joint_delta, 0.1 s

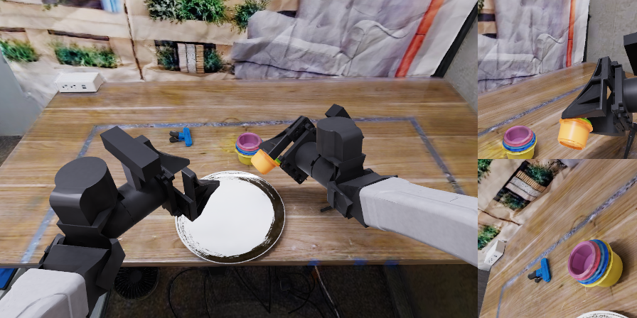R joints 20 99 60 20 -2 55, 465 -32 161, 87 37 -32, -3 -62 -78, 56. L joints -7 67 37 26 35 3, 355 108 224, 74 -67 -5, -67 -74 -2, 74. Camera 4 36 626, 70 0 -72, -2 -100 -2

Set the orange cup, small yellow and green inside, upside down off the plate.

R473422425468444630493 L479592451679599468500
